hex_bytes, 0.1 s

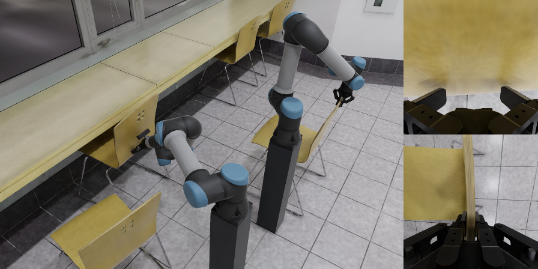R 828 1159 1763, -11 99 6, 82 13 -56, 10. L -420 1469 1730, -66 60 45, 57 0 82, 85. Camera 1249, 0 62 78, 100 0 0

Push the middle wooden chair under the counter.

8038467F8800800800FFF82D7FA83C800800800002
